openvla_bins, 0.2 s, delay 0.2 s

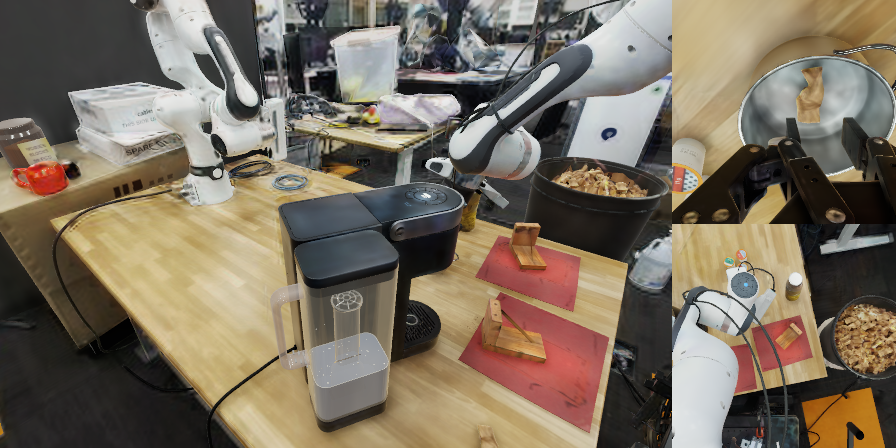R 248 44 860, -26 84 47, 11 51 -85, 38. Camera 542, -2 -87 -50

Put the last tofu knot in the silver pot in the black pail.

125 138 133 128 128 128 109
